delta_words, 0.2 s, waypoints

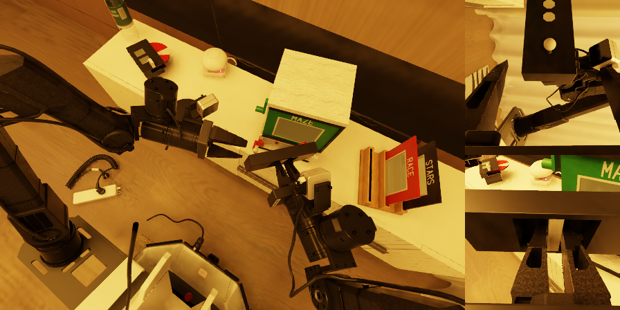R 106 436 163, -28 14 95, 96 12 26, 10. L 12 415 181, 96 17 -22, 15 -98 -10, 81. Camera 919, 0 92 38, 100 0 0

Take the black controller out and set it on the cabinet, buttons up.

R right 0 tipaway 0 close 10 L right 28 down 11 near 24 tipnear 2 cw 3 open 1
